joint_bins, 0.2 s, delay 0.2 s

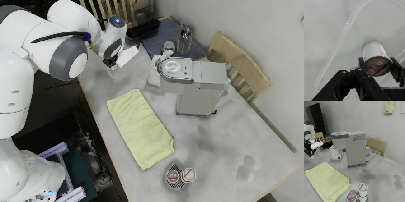R joints 14 40 24 -109 4 151 -82, 488 431 48, -11 29 -95, -94 -35 0, 45. Camera 291 -336 888, 27 44 -86, 86 -51 0

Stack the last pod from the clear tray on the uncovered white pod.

120 116 133 125 131 117 126 15
